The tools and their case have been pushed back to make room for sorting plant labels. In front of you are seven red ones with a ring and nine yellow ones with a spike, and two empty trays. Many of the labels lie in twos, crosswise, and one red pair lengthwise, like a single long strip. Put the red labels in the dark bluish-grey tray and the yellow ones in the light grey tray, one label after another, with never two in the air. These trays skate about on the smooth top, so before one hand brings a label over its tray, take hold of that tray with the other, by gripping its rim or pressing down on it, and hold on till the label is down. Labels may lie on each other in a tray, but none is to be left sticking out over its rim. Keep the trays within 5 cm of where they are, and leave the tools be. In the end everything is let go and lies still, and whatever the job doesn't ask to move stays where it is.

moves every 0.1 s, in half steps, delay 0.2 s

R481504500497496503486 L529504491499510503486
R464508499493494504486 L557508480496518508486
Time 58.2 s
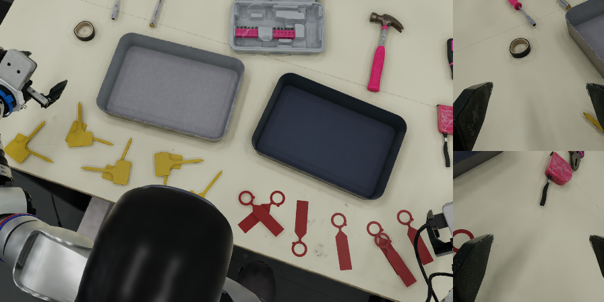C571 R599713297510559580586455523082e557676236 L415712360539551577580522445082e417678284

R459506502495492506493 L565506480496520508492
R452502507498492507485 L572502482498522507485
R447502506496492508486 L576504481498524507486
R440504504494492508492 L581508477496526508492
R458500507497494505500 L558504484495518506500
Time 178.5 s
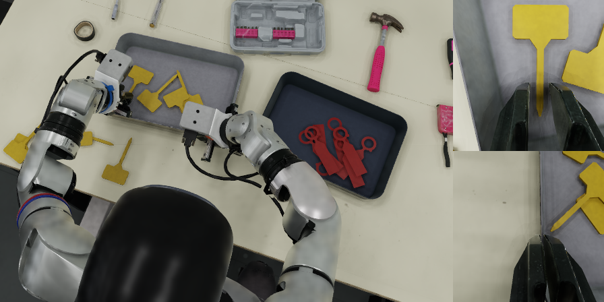C571 R484727332440577523523489597003e528673284 L448734355522588542590498456017e431679297

hold
hold
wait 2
L500470494504498499500
L500442487508496498500
L501424468511492495500
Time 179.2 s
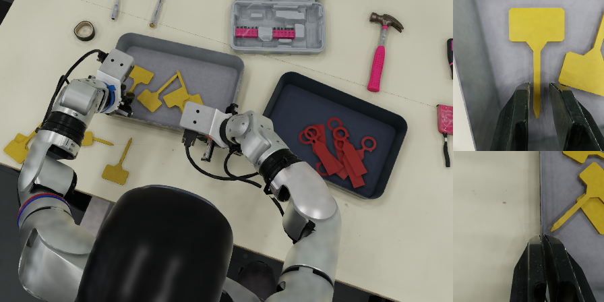C571 R484727332440577523523489597003e528673284 L449734355523588542589498455017e431679297

L503422455512492492500
L504440440514492491505
L504456432516492491505
L505474448513494494500
L500490452513494496500
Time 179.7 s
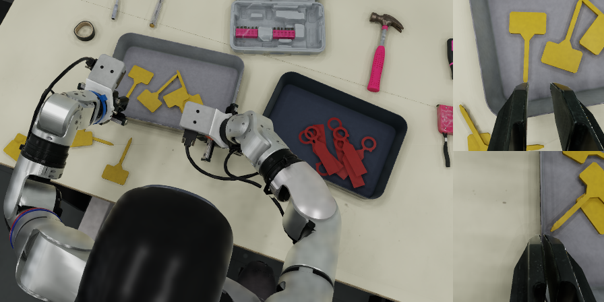C571 R484727332440577523523489597003e528673284 L449721346523583551591500459020e425683287

L499510448511494496500e487520431
L501518443511494495500e482514422
L507514462512496492500
L509516474510496493500
L506520479507498496500
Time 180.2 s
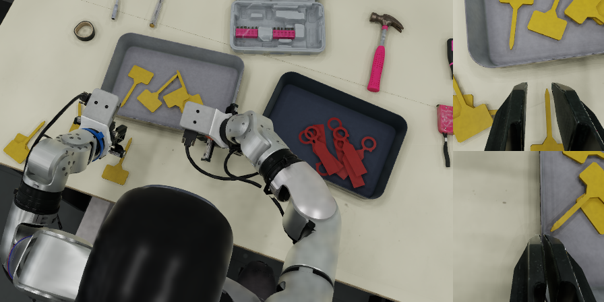C571 R484727332440577523523489597003e528673284 L449722334522578558593500464021e423689272

L502520480
L501518483502498499500
L501516483501498497500
L501516483
L498518482502498499500
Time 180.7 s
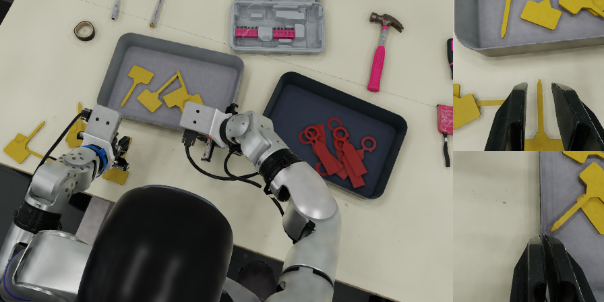C571 R484727332440577523523489597003e528673284 L450725330524574563594499465021e423690265

L500518481
L500514485
L501508491
L500506492
L499508490
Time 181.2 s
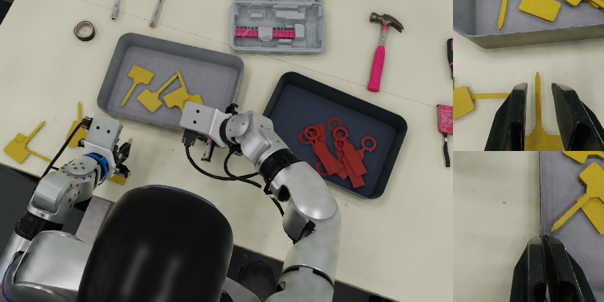C571 R484727332440577523523489597003e528673284 L450727329523573565594500466021e423690261

L499508490
L499508490
L498506492
L499502496
hold
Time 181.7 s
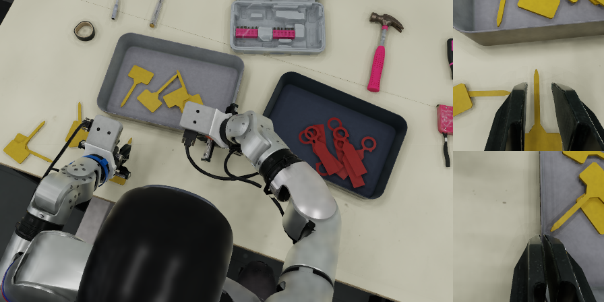C571 R484727332440577523523489597003e528673284 L450728328523573564594499466021e423690261

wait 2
L497522499
L497544499
L498546501
L500536500
L500518500502500499478
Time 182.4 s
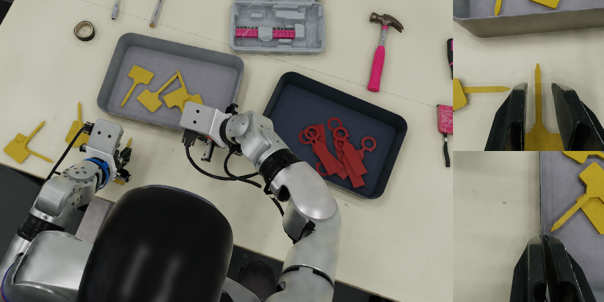C571 R484727332440577523523489597003e528673284 L450732327523574564594499467021e423690260

L500508500502500499478
L499504498500500500491
L499504498
L499504498
L499504498
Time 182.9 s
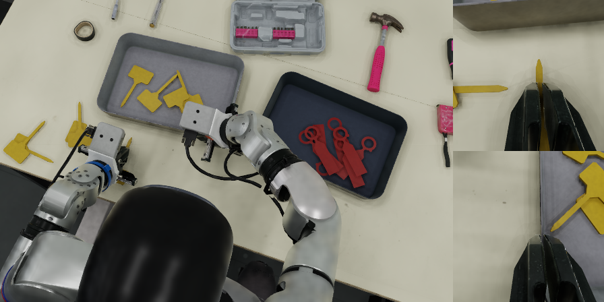C571 R484727332440577523523489597003e528673284 L450735328524572565594499467004e423690259

L499488498
L499472498
L499448498
L499430503
L499448503
L499472504
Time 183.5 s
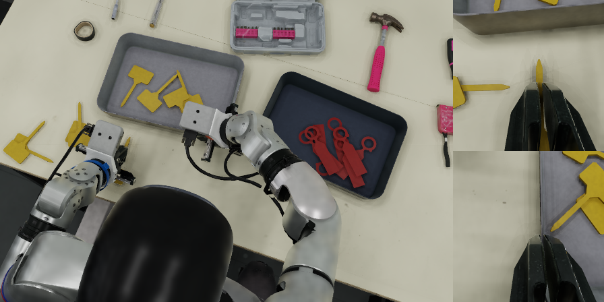C571 R484727332440577523523489597003e528673284 L449730327523574564594500467004e423690259

L499488504
L500490506
L500490506
L500492506
L501494504
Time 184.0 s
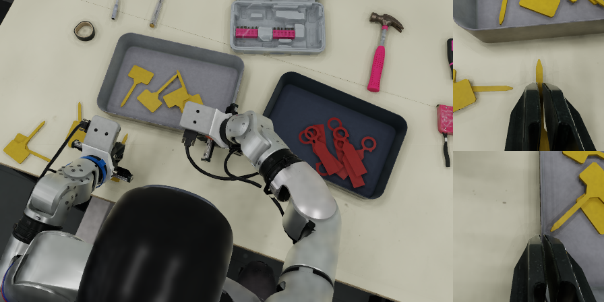C571 R484727332440577523523489597003e528673284 L449726327523574564594499467004e422690260

L501496504
L501496502
hold
hold
hold
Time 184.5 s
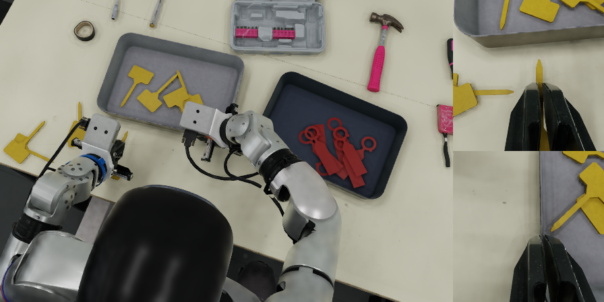C571 R484727332440577523523489597003e528673284 L449725328523573564594499467004e422690261

hold
L502482514
L505462530
L512458551
L512470559
L507486548494498500496
L505498551494498500496
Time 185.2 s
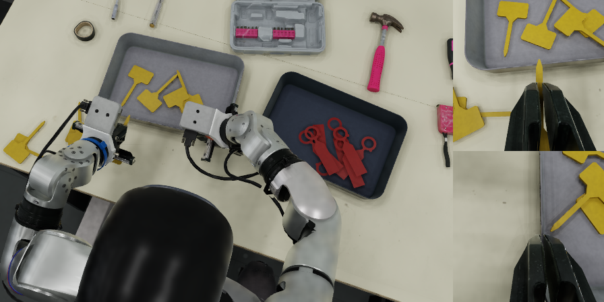C571 R484727332440577523523489597003e528673284 L452718335524571566594500466004e424690269

L511500562
L513502563
L512510565e507474556
L512516572e510470558
L513514563
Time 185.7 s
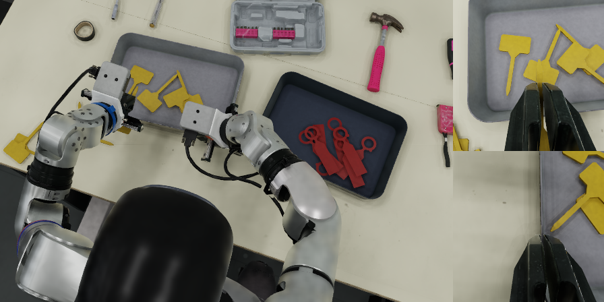C571 R484727332440577523523489597003e528673284 L455716348525573564594498466004e428688283

L513530550
L506538546
L504534541
L506534525
L505530515
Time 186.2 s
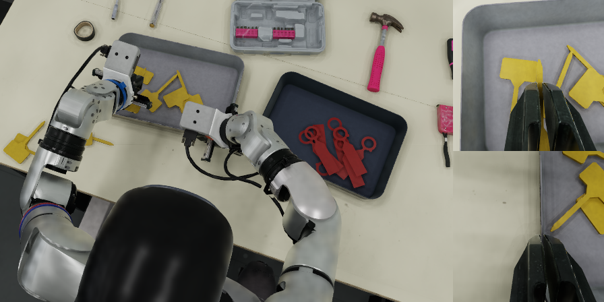C571 R484727332440577523523489597003e528673284 L457722360524574563594498467005e431684292

L506524513
L506518513
L507512510
L507510510
L509508510
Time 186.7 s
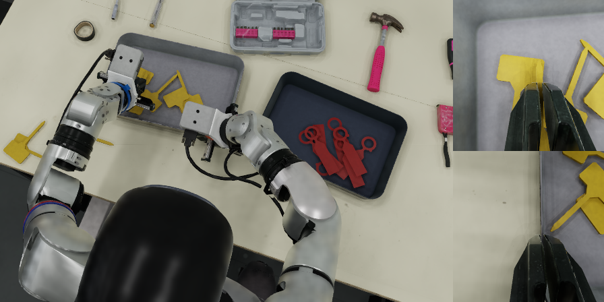C571 R484727332440577523523489597003e528673284 L457729362523574563594498467004e433684293

L507510510
L507508510
L509502510503502501514
L509496508503502501514
L509492508504502501510
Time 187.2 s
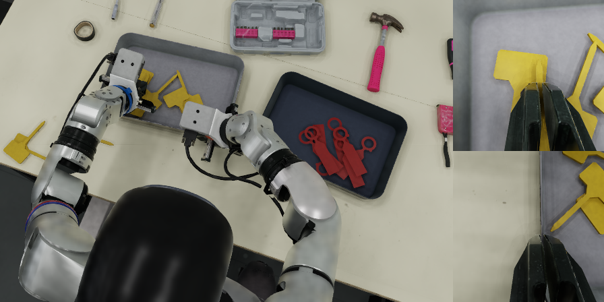C571 R484727332440577523523489597003e528673284 L457733362523574563595498467006e435685293

L509492508
L509492508
L508494506
L506494506
L504494505
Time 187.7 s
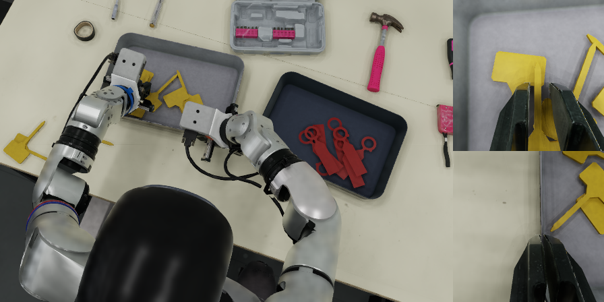C571 R484727332440577523523489597003e528673284 L457733362523574563594499467017e435685294

L503496503
hold
hold
L492476494498496501500
L482454491496492501500
L462442478493484498500
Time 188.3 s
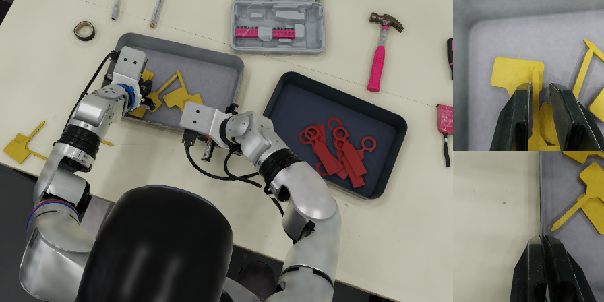C571 R484727332440577523523489597003e528673284 L458732363523573564594500467017e435685294

L444446467491476499500
L433460460491474499505
L431468461493476498505
L440478468496480499500
L439484466496480499500
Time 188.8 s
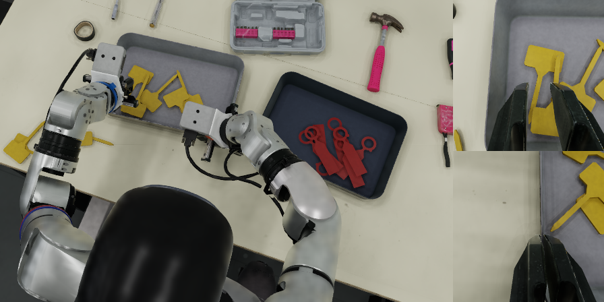C571 R484727332440577523523489597003e528673284 L448722358513576563598499480020e430685290

L432492462494478500500
L436496463494480500500
L440502468496480499500
L447508472496482499500
L450512474496484499500
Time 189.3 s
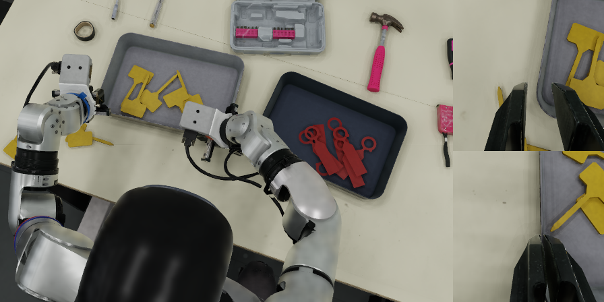C571 R484727332440577523523489597003e528673284 L434720350503579561600499496021e426686284

L467508481497490499500e479494479
L477514486498492501500e483496484
L486518494498492501500
L491526492496492499500
L491526490496492499500
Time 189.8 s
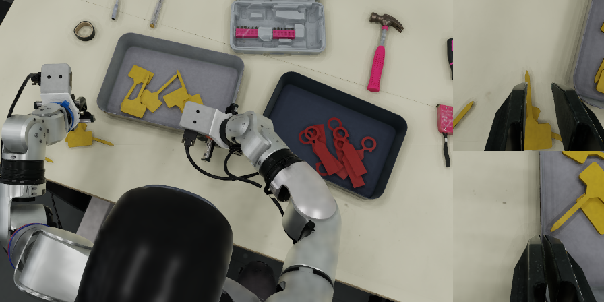C571 R484727332440577523523489597003e528673284 L427722347497580560600500505021e423686280

L491522490496494501500
L489522491496494501500
L489522491496494501500
L489522491496494501500
L491516490
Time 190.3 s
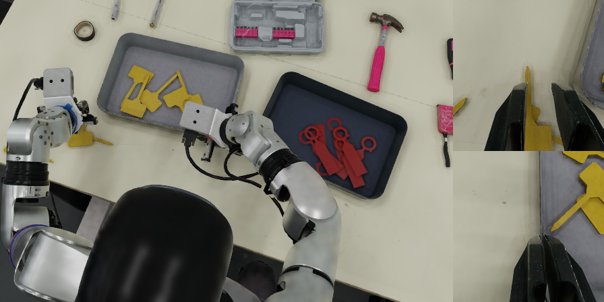C571 R484727332440577523523489597003e528673284 L427726346496581559600498509021e424687280

L491510492
L493506492
L493506492
L493506492
L494506494
L494502495
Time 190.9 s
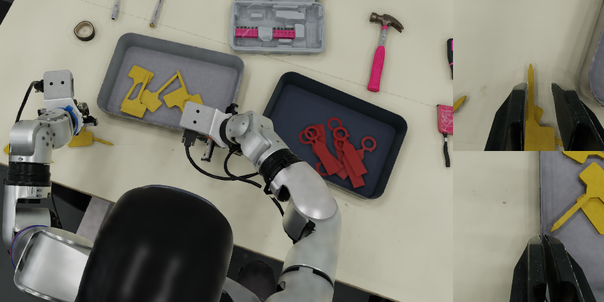C571 R484727332440577523523489597003e528673284 L426728346495581558599499511021e424688279

L497500497
hold
hold
hold
L494520500
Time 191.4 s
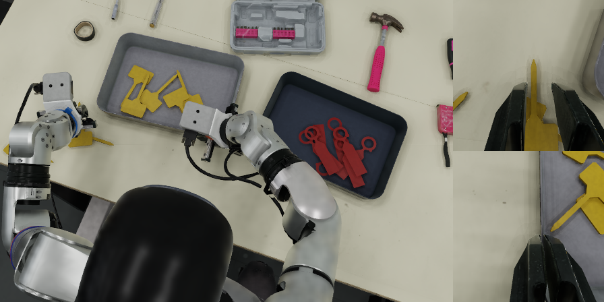C571 R484727332440577523523489597003e528673284 L425728345494582558599499511021e424688279

L492542500
L492544500
L496532501
L502518499500500500478
L504510499500500500478
L504506499500500500491
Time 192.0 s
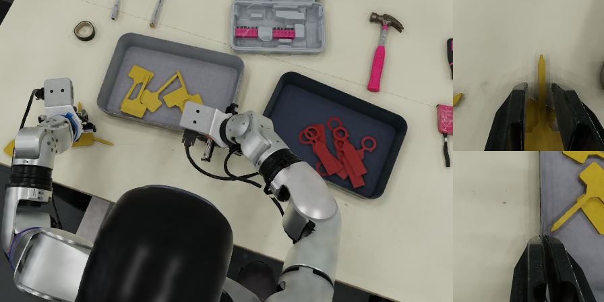C571 R484727332440577523523489597003e528673284 L424734345494581558599499512015e424688278

L504506499
L504504499
L504504499
L503488497
L503472497
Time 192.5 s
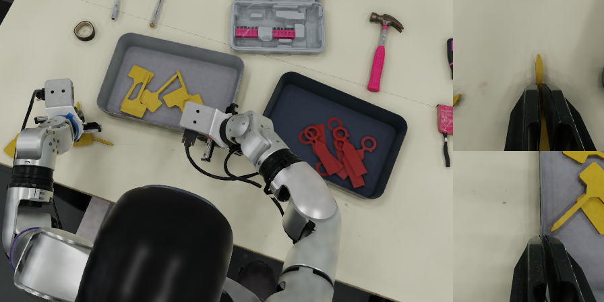C571 R484727332440577523523489597003e528673284 L424735345493581558599499512005e424688278

L504448499
L501432504
L499448504
L501472504
L499488503
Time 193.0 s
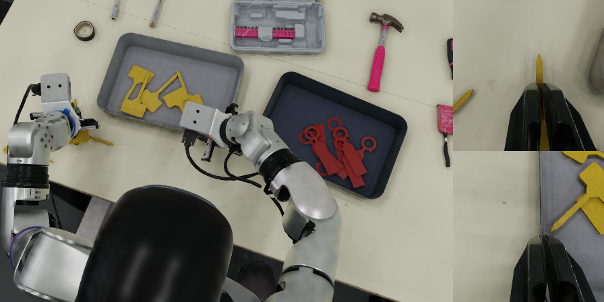C571 R484727332440577523523489597003e528673284 L424728345493582557599500512004e424688279

L499490504
L501492504
L499492504
L499492504
L501496504
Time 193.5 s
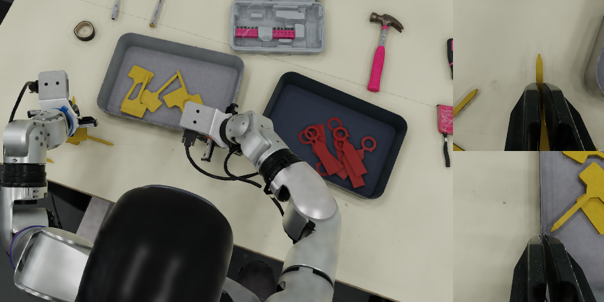C571 R484727332440577523523489597003e528673284 L424726345493582557599500512004e423687279

L501496502
hold
hold
hold
hold
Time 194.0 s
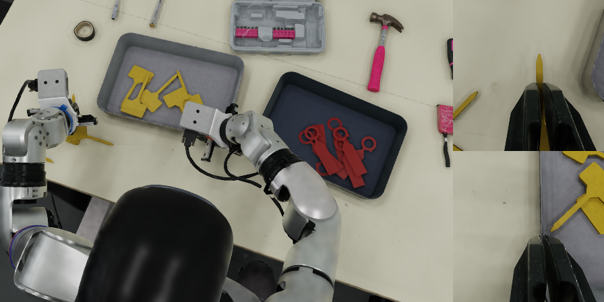C571 R484727332440577523523489597003e528673284 L424725345493581558599500512004e423687280

L514484510500508500496
L527466519500514500496
L547464531500520500496
L563476535497522499496
L553490530496518501496
L553504528496518501496
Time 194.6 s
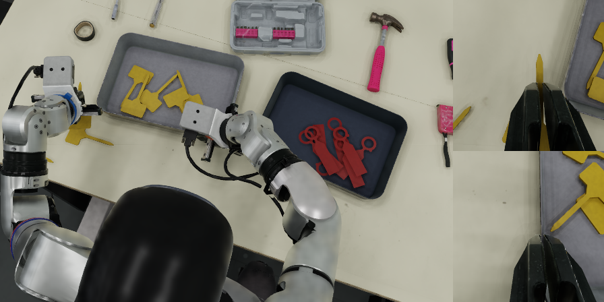C571 R484727332440577523523489597003e528673284 L428720349498580559600499505004e424685283

L557510535497518503496e512478538
L553508536499516503496e514476538
L550522533498516501496
L550534526497518499496
L537532526499514503496
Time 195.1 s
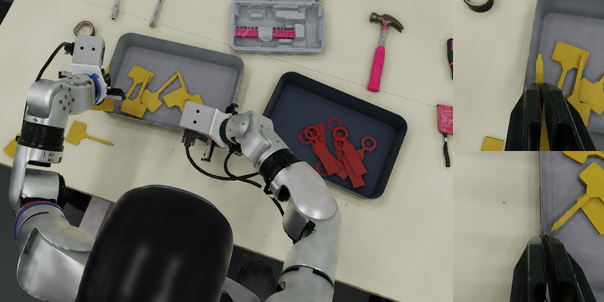C571 R484727332440577523523489597003e528673284 L442718358507581558599499490004e428681293

L522534516499510503496
L513534509501508502496
L508532506503506501496
L508526506503506501496
L505524503
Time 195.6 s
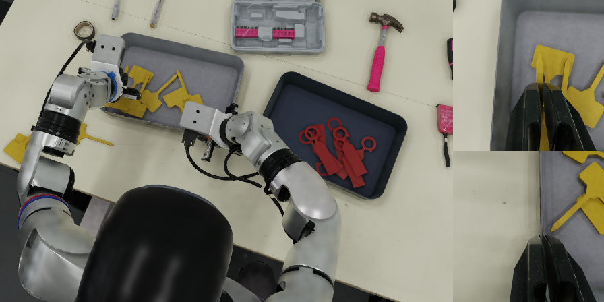C571 R484727332440577523523489597003e528673284 L448725361512582557598499481004e431679297

L505520503501504502496
L508518504502506499496
L508518504
L508514504
L508508504501502502514
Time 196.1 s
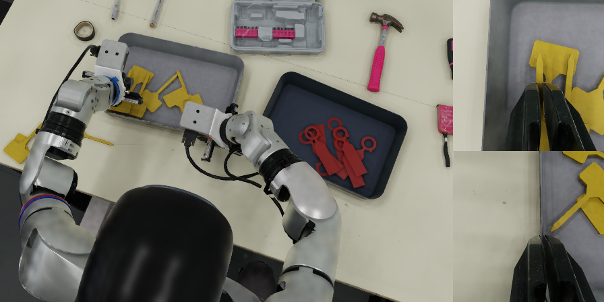C571 R484727332440577523523489597003e528673284 L448730361514581556598499478004e432680297

L508502504501502502514
L508500504500502500510
L505500503
L507498502
L506498505
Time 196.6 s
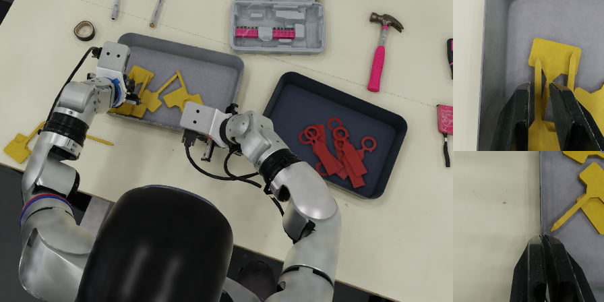C571 R484727332440577523523489597003e528673284 L449731362514582556598499478017e432680297

L506498505
L503498503
hold
hold
hold
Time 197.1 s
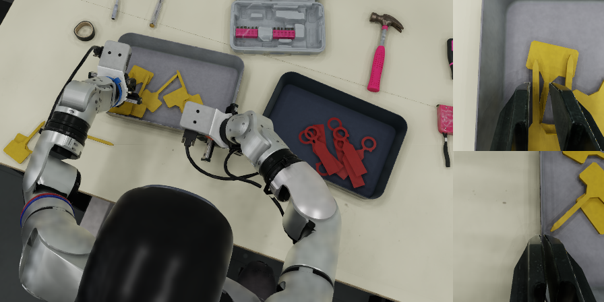C571 R484727332440577523523489597003e528673284 L449731362514581556597499477017e432680297

L501478483
L503456468498502501500
L495442445496504499500
L484440434494506500500
L469456428494506500514
L464466432496506499514
L466478446497504499508
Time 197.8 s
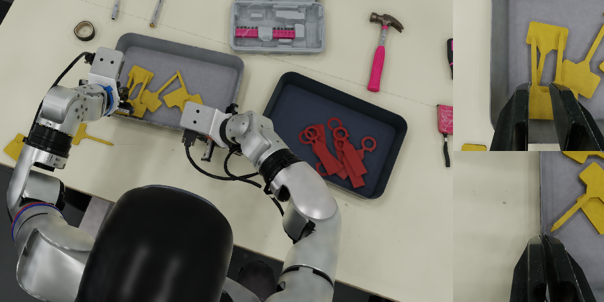C571 R484727332440577523523489597003e528673284 L447723352514583554597500475020e426681291

L462484451497504499515
L451492448496504499515
L452494452496504499508e447464451
L453500462497504499500e452460454
L455506470
